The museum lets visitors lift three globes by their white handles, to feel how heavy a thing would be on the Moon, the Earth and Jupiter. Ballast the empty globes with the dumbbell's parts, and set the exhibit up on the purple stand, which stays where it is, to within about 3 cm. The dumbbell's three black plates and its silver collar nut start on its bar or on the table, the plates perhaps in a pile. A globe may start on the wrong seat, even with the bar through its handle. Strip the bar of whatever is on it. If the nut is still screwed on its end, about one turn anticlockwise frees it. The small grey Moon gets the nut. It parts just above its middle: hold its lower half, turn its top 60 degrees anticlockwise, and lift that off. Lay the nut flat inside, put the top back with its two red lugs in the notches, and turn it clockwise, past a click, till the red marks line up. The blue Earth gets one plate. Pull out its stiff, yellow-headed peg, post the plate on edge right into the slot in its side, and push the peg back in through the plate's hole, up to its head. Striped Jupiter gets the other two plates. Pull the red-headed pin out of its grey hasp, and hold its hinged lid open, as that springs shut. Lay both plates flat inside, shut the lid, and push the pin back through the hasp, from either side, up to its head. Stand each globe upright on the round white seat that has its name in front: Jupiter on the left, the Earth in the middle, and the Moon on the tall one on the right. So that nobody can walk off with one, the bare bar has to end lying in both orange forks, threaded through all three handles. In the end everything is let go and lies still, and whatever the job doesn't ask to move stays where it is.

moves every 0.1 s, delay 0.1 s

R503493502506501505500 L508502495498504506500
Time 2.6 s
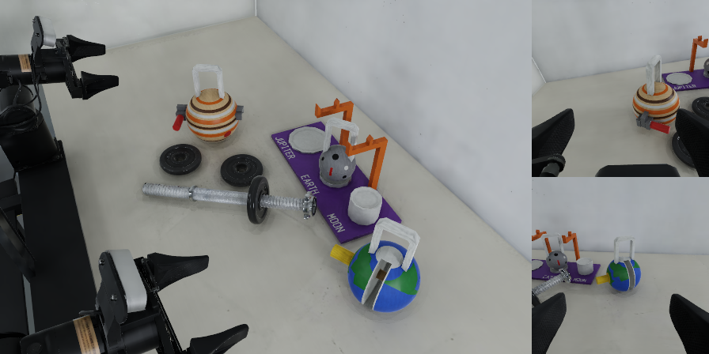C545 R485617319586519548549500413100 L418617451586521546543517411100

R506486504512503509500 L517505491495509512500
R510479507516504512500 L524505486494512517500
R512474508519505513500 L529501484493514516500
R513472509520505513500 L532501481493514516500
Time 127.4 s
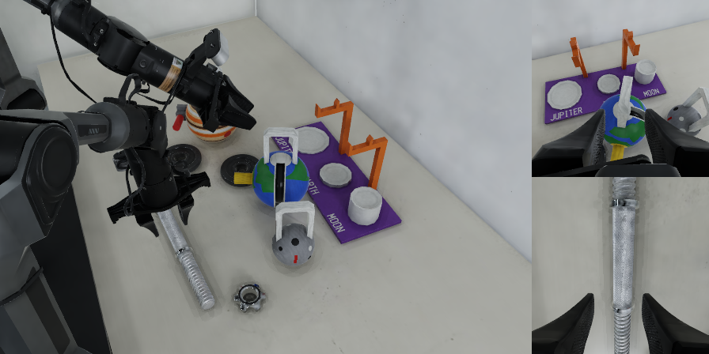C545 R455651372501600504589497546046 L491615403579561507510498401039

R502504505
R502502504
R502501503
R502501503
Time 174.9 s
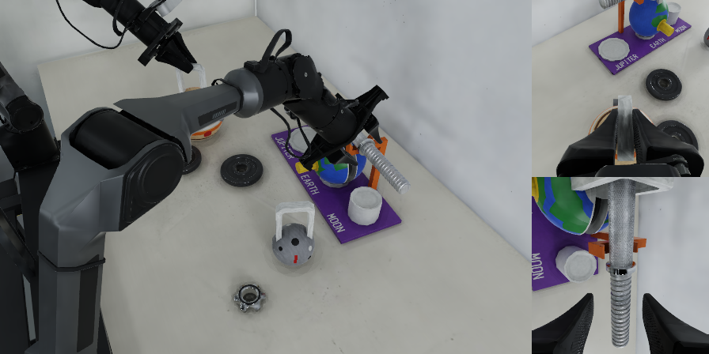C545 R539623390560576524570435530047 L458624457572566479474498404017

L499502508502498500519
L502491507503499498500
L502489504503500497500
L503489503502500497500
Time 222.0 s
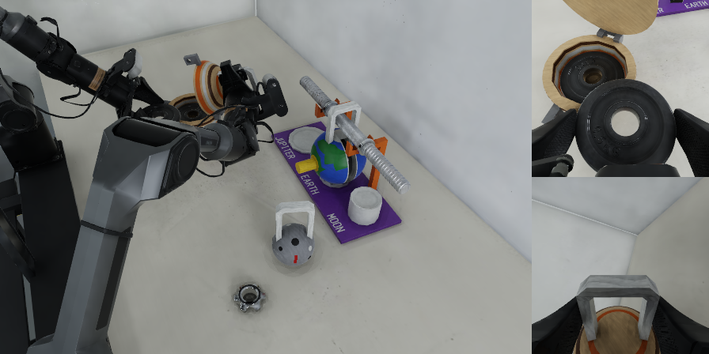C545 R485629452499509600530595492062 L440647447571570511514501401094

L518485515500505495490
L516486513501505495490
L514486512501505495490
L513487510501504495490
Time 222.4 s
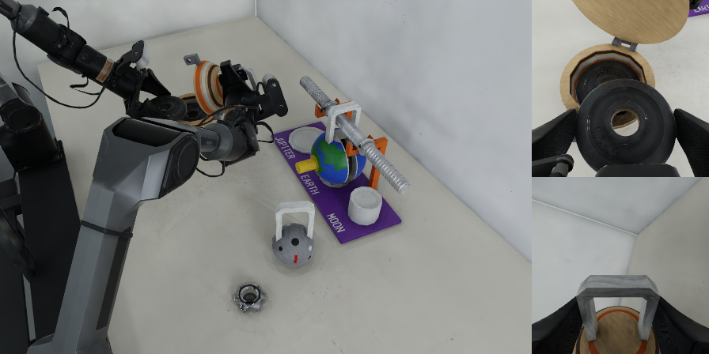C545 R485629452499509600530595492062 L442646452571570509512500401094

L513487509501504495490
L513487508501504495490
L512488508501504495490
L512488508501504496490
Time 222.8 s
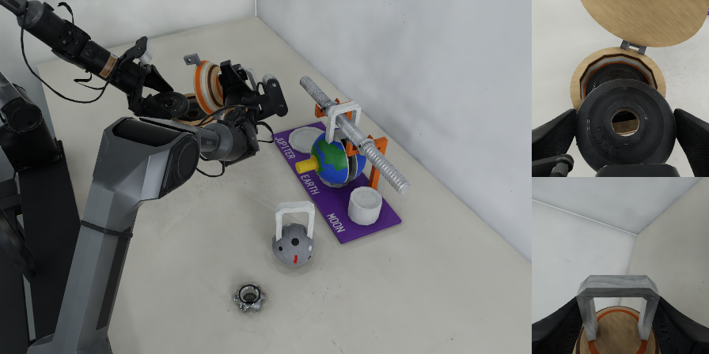C545 R485629452499509600530595492062 L443646455571570508511500401094

L511488506501503496490
L511488503501503495490
L510488500501503495490
L510488500502503495490
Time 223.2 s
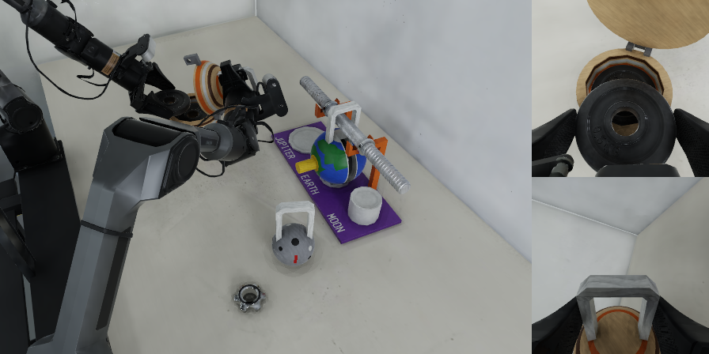C545 R485629452499509600530595492062 L443646457571570507511499401094

L510488500502503495490
L510488500502503495490
L508490500501502496490
L505493500501501497490
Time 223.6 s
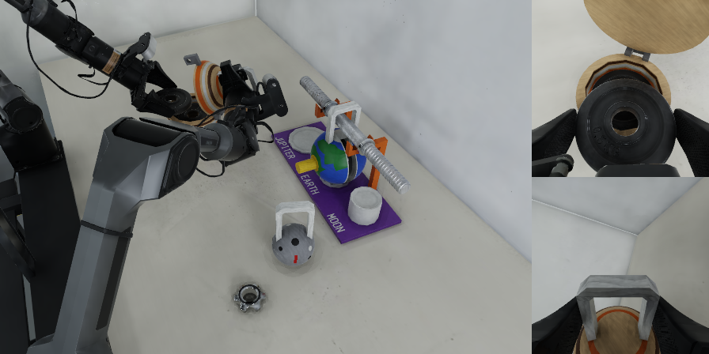C545 R485629452499509600530595492062 L445644457573568506509499400094

L503495500
L501497501
L501498501
L501498500
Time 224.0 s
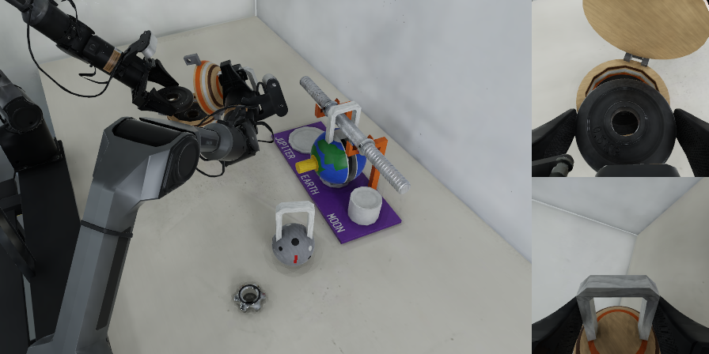C545 R485629452499509600530595492062 L446643457573568506509500400094

hold
hold
hold
hold
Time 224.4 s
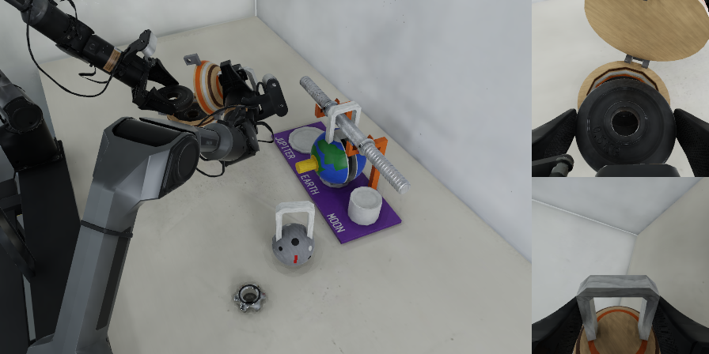C545 R485629452499509600530595492062 L446643457574567506509500400094

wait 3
L505502500
L511505501501500499490
L515507502
L515510503501499499490
L514511503
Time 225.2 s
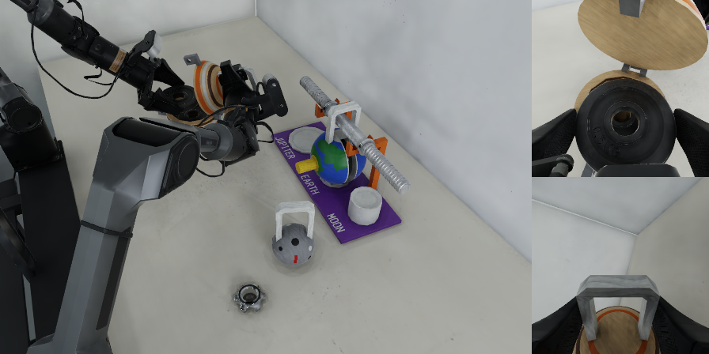C545 R485629452499509600530595492062 L451643457576565507508501400094

L512511503501498500490
L510509502
L505507501
L502505501
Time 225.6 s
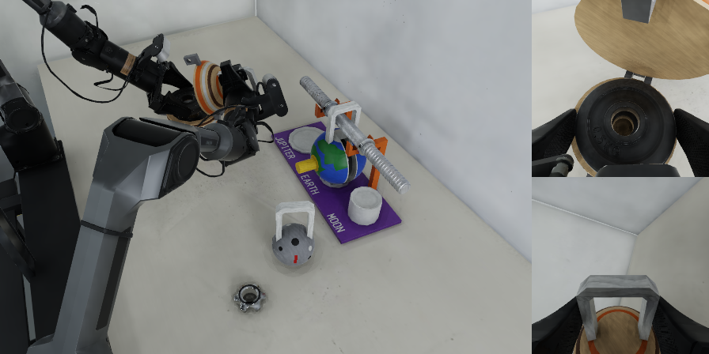C545 R485629452499509600530595492062 L454645458576564509510502401094

L499508500
L498511499
L498511499
L498511497
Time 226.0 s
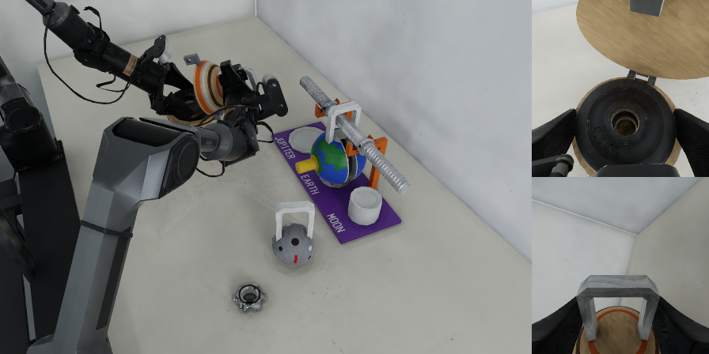C545 R485629452499509600530595492062 L454646459576565510511503401094

L498512496
L498511495
L498509495
L498507495
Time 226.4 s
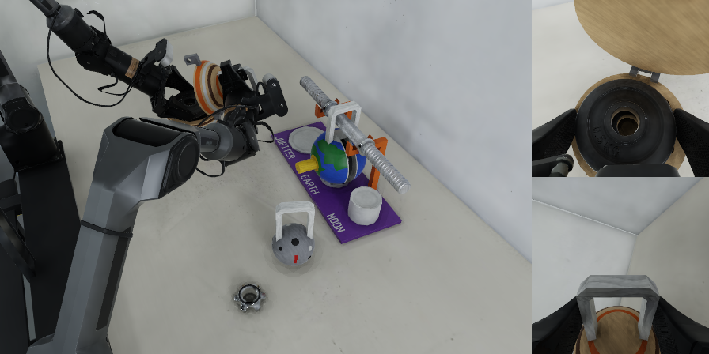C545 R485629452499509600530595492062 L455648459576565510511503401094

L497507495
L497507495
L497507495
L496506495
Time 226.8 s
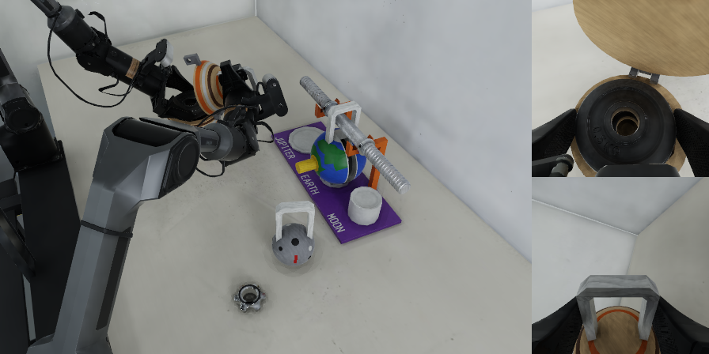C545 R485629452499509600530595492062 L455648459576564510510503401094

L497505497
L497504498
L497504499
L497504499
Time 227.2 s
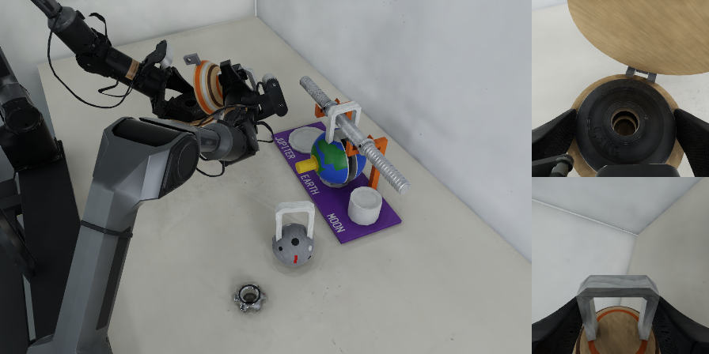C545 R485628452499508600530595492062 L455649458576564509510502401094

L497503499
L497503499
L497503499
L498503499
L498503499
L498503499
L498502499
L498502499
L498502500
L498502500
L498502500
L499502500
L499502500
L499502500
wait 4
L499501500500500501514
L499501500500500501506
L499501500500500501505
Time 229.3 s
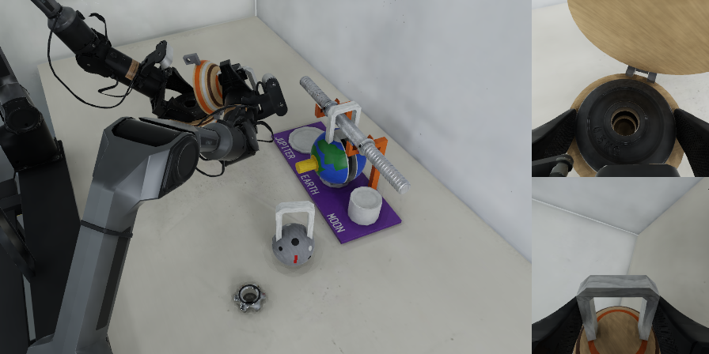C545 R485629452499509600530595492062 L454649458576564509510502401096

L502498502
L502498502
L502498502
L502498502
L502498502
L501498502
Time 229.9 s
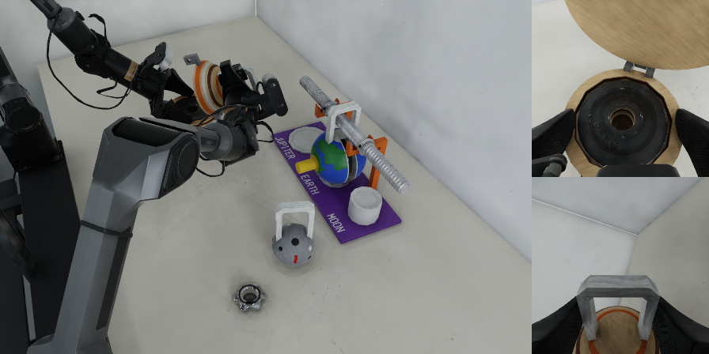C545 R485629452499509600530595492062 L454650458576565508510501400098

L501499501
hold
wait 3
L495487501
L488474501
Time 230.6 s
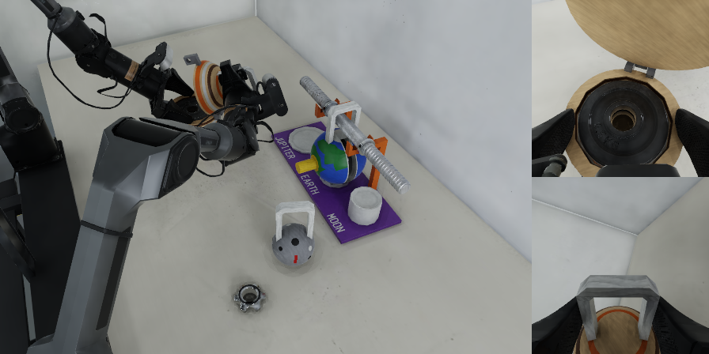C545 R485629452499509600530595492062 L454649458575565509510502401098

L487466510502497497500
L488464519504494495500
L492470520504494495500
R495498501499500495490 L495471524505493493500
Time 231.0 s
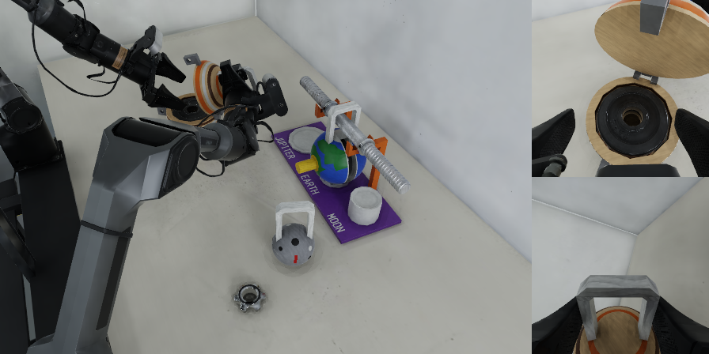C545 R485629452499509600530595492062 L450639462577562514514505401098

R490496503497500490490 L496470527506493492500
R486494504496500485490 L496467531507492491500
R484494504495500483490 L497462529508492490500
R484495504495501482490 L498458525508493490500
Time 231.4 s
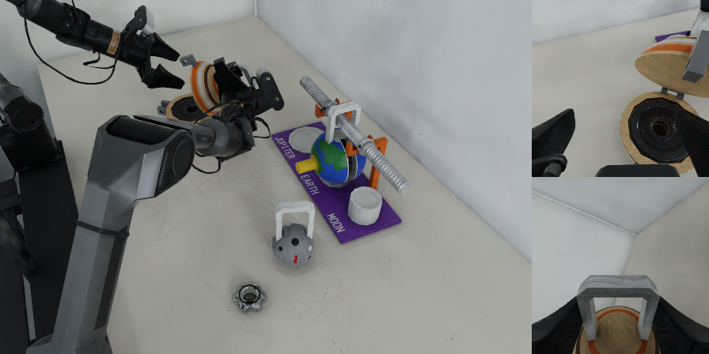C545 R482627453500512599541590489062 L448630472579555526525511404098

R485496503496501483490 L499457523509494490500
R485497503496501483490 L498457523509494490500
R484497504495500481490 L499453521510495490500
R484498504495501482490 L497454521510495490500
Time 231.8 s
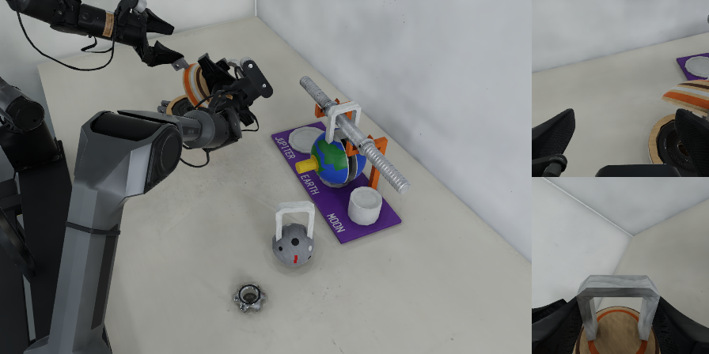C545 R479626454502515599554583486062 L447619479581546536531518407098

R482499504494501480490 L498468513506496493500
R480500505494501478490 L499482506503498496500
R479502505493501476490 L500491502
R478503505493501475490 L499494501
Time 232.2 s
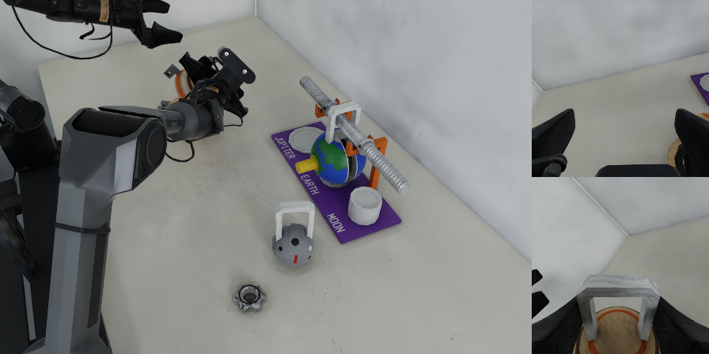C545 R472625456507520598573565482062 L447610483582539542536522409098

R479505506492502475490 L499495501
R479507506492502475490 L499495500
R479509505492501476490 L500496500
R480510505492501476490 L500497500
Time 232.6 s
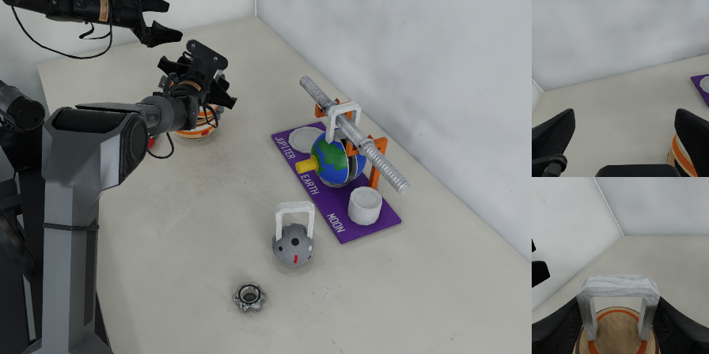C545 R465625458513524596588541478062 L447610483582538543537522410098

R486509503494501484490
R487509503494500485490
R489510503494500485490
R487510503494500484490
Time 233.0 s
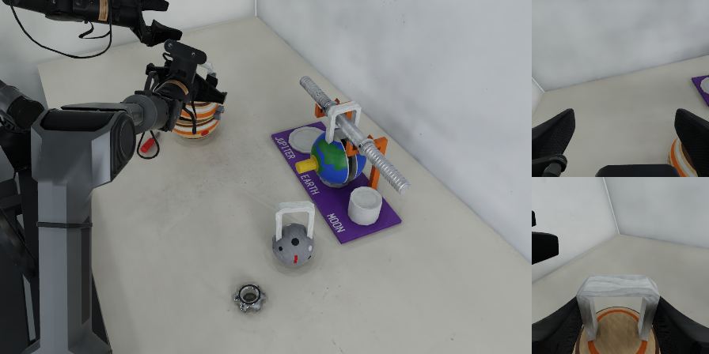C545 R460627459518525595594524476062 L447609484582538543537522410098

R491508502496500489490
R493508501496500491490
R494508501496500491490
R492509502496500489490
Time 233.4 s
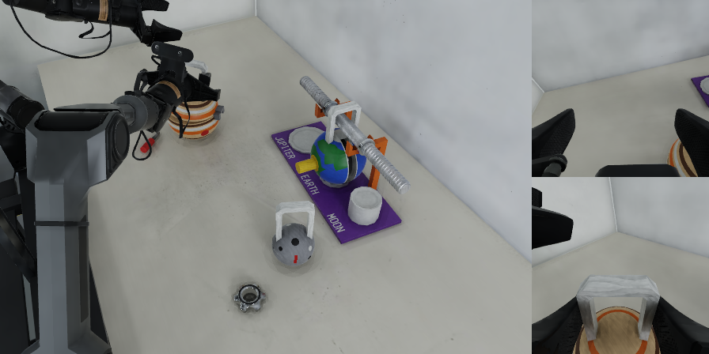C545 R458629460521526594596512475062 L447609483582538543537522410098

R492510502496500488490
R493509501496500489490
R496507501497500493490
R498506500498500496490
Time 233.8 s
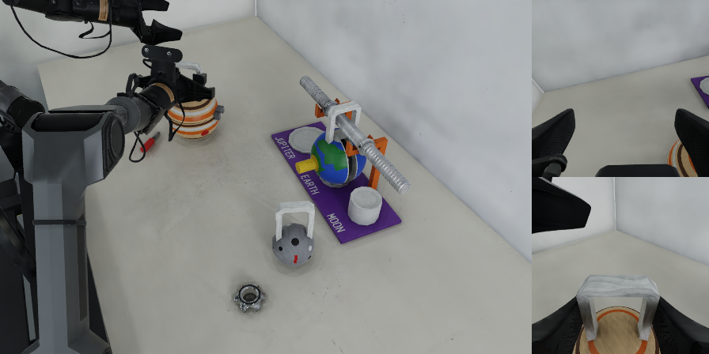C545 R456630460524527593597502475062 L447609483582538542537522410098

R499504500
R500504500
R500504500
R499504500
